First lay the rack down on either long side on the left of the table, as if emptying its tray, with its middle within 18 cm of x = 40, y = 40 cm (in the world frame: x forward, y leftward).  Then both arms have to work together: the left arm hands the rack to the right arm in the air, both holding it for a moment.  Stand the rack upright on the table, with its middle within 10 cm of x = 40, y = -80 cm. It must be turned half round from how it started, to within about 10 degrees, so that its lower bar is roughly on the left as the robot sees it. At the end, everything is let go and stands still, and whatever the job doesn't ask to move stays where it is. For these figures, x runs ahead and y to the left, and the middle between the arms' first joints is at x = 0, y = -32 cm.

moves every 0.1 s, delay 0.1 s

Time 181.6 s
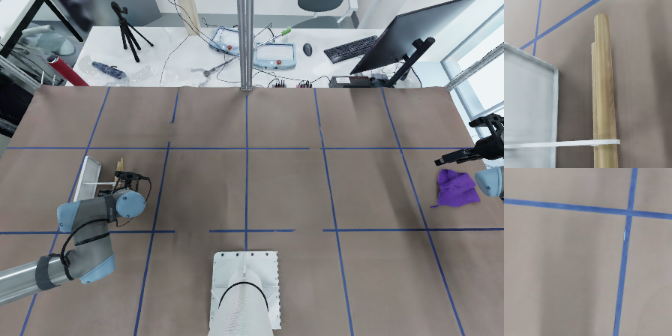C569 R688655317493600502599507512087 L353689299431567528571570505031

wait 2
L498502500500500500469
L497503501500500500469
R493496500 L497503501500500500469
R485492501 L497502500
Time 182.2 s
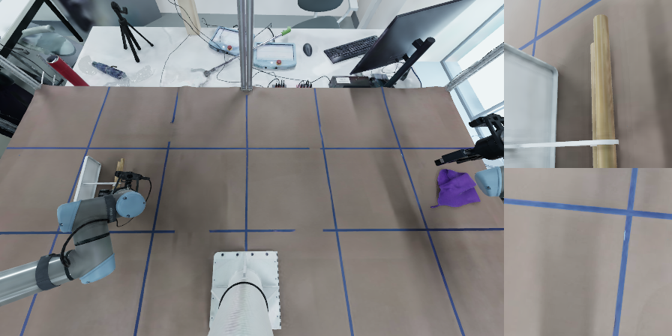C569 R688655317493600502599507512087 L353689299432567528571570505023

R467483501500500500493 L497501500500500500485
R451476502500500500493 L497501500500500500485
R431468502500499500489 L499492500500500500485
R415462503500499499490 L500484500
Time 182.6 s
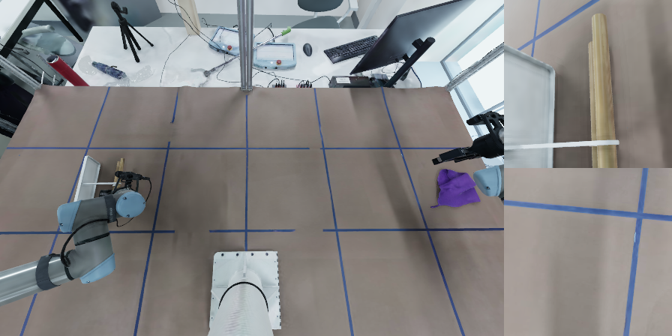C569 R681651317493600502599507512084 L353690299432567528571570505015

R403460503500498499492 L511466501
R397459503500498499492 L522451502500499499490
R393461503500498499493 L542438504501498490490
R391463503500497499493 L560430506502497480490
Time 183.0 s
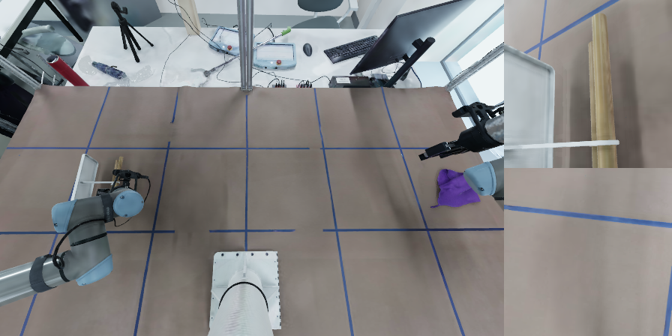C569 R659642318494600501599506513075 L355683299432568528572570505015

R389465503500497499492 L573429507504496468490
R388466502500497499493 L581430508505495458490
R388468502500497499492 L587434508506495452490
R387470502500497499492 L590438508507494448490
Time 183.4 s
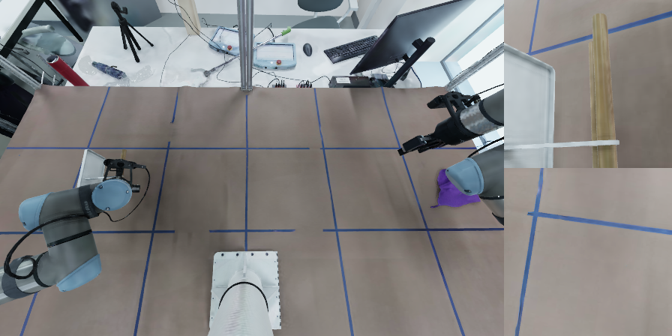C569 R633634319495600501599505515068 L372667300448581528585551509015

R387472502500497499493 L596443508508494446490
R386473502500496499493 L600447507509494445490
R386475502500496499492 L604452507510494445490
R386476502500496499492 L607456506511494445490
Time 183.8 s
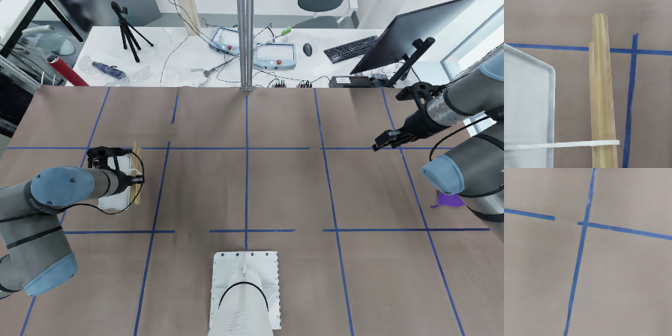C569 R606627320496600501598504518061 L395654302487594532598509516015

R385477502500496499492 L610462505512494445490
R385479502500497498492 L611467505512494445490
R385480502499497498492 L613474503512494446490
R385482503499497498493 L615479503512494447490
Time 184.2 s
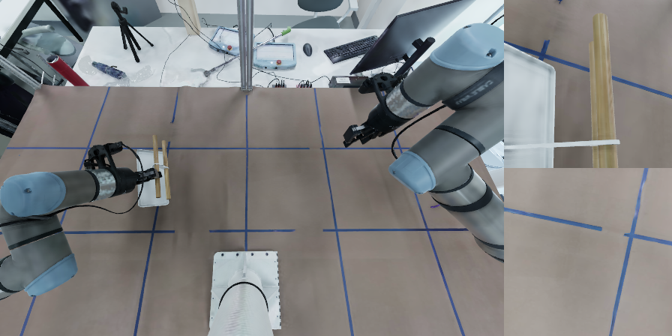C569 R578621321497600501598503521053 L422645304527587542591462519015

R384484503499496498495 L617484502511494452490
R384485503500496499495 L617488502510495457490
R383488503500496499500 L617491503508496466490
R383490502500496499500 L617493504507497474490
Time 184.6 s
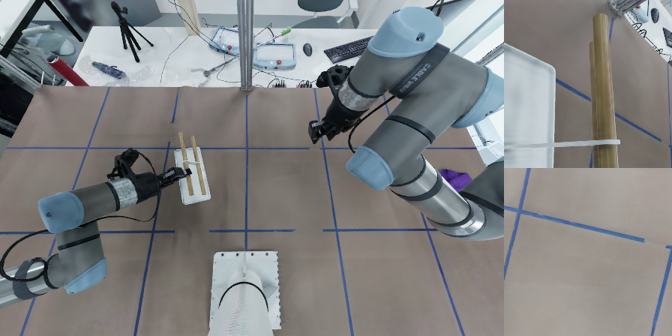C569 R551618322498600500597502524047 L450640305556565551567428517015

R383493502500496498500 L617495505505498483490
R383496502500496498500 L617496506503498490490
R391502502500497498500 L610497506501499495490
R399507502500497499500 L603498506
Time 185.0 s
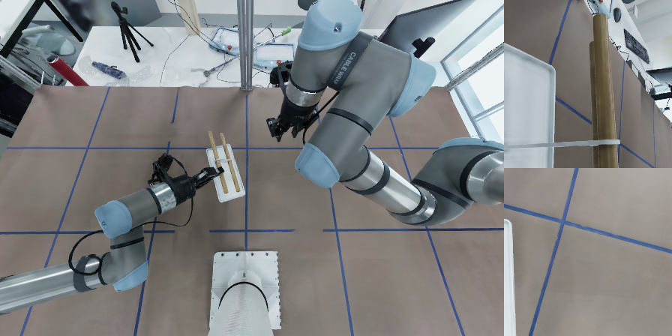C569 R523616323499600500596501527046 L478639306566552555553417515015

R421514501 L584498505
R440518501 L567499504
R462516500 L544499503
R478511500 L527500502
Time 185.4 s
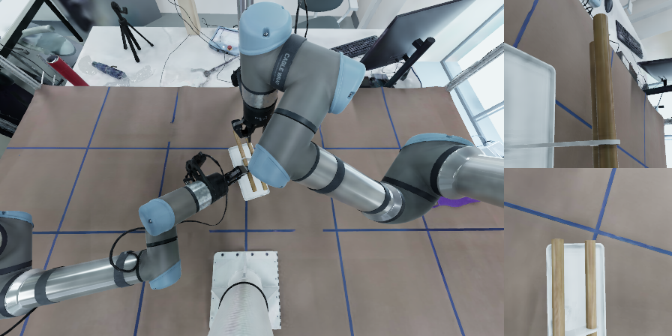C569 R503619324500600500596500529046 L499639307566551555552416515015

R488507500 L514500501
R494503500 L507501501
R496501500 L503501500
R498500500
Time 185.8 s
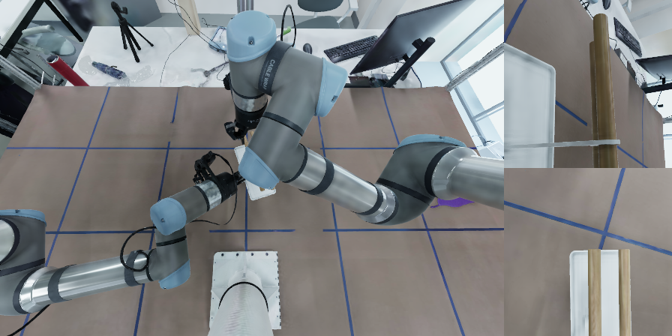C569 R499621324500600500596500529046 L504638307566551555552416515015

hold
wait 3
R500506500
R499512501
R499523501
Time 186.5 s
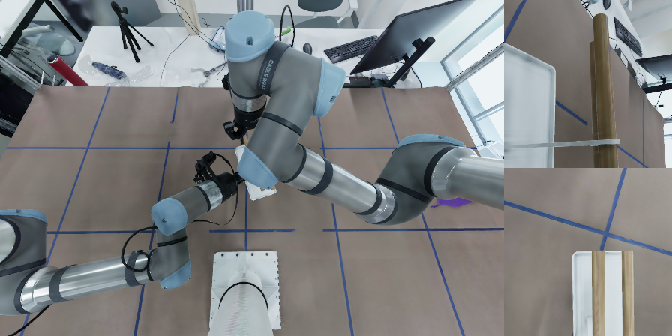C569 R498621324500600500596500529046 L505639307566551555552416515015

R499533501499499499500
R500540501
R500545501
R501545501
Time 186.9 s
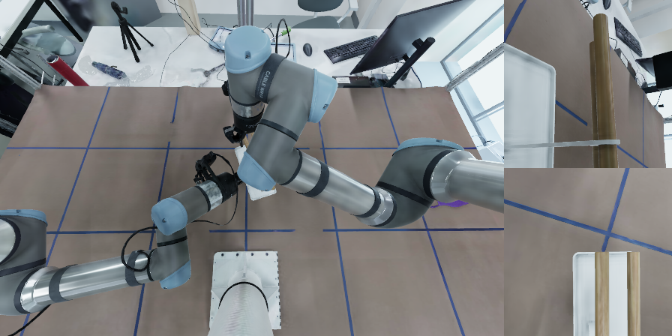C569 R498628324500600500595500530046 L505639307566551555552416515015

R501544500
R502537500
R502532500
R502522500500500500460
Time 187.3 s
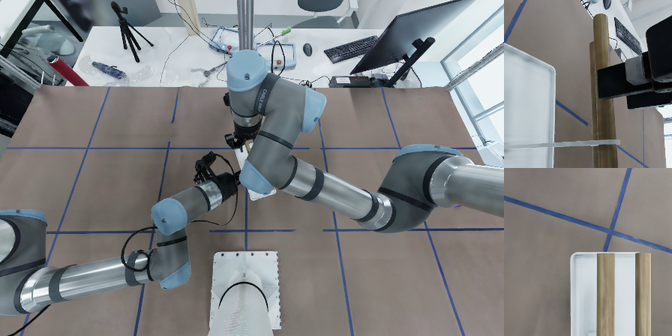C569 R497637324500600500595500530046 L504639307566551555552416515015

R502514500500500500460
R502508500500500500460
R502504500
R502502500500500500469
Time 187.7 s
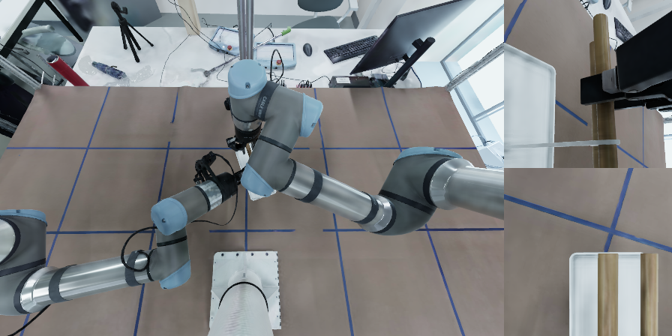C569 R497641324500600500595500531024 L504639307566551555552416515015

R502501500500500500483
R502501500500500500485
R502501500500500500485
R501500500500500500485
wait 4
L500500500501500499530
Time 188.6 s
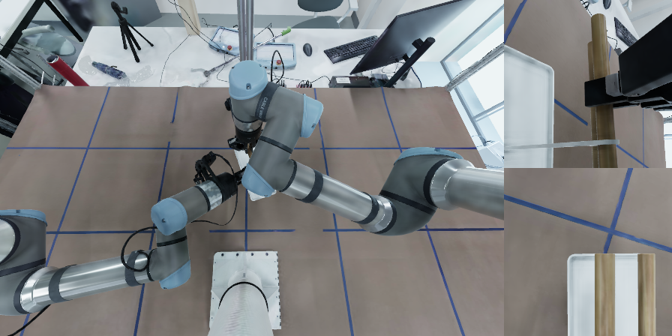C569 R498642325500600500595500531016 L504639307566551555552416515015

L500499500501500499531
L500499500501500499530
L499499500500500500530
R507501504 L494499496500500501519
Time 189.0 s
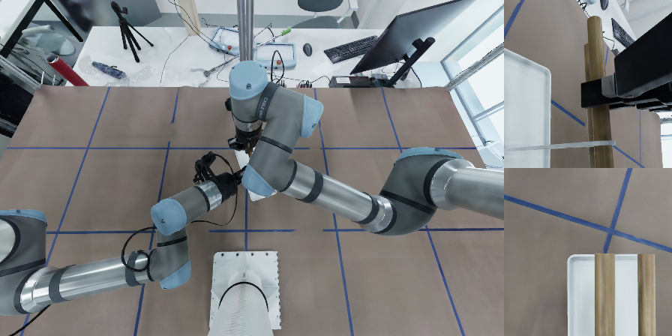C569 R498642325500600500595500531016 L505638307566550556551415515034

R514503509 L490496492
R533505515 L482490485
R550505520 L477484480
R566506513500485500490 L472480476
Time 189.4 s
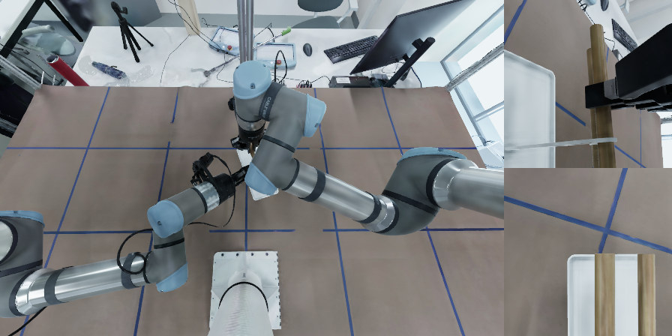C569 R500642325500600499595500531016 L503637306566550556552416515046

R577505506500471500490 L470478474
R573504494500455500490 L471479476
R567503485500445500490 L474481478
R559502478501438500490 L481486484
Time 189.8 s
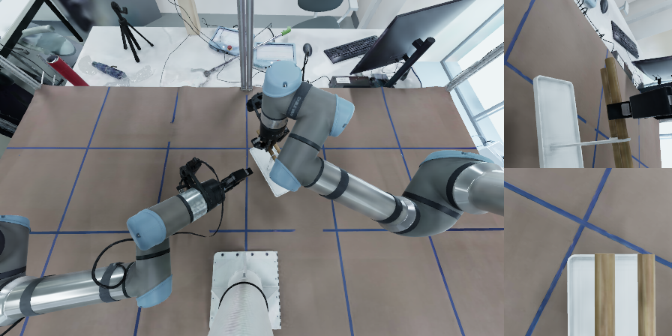C569 R518644328501600499587500549016 L496632300566550556552416515046

R554502473501435500490 L488491490
R553502470501433500490 L493495494
R553502468501432500490 L496498497
R555502466501432500490 L498499498
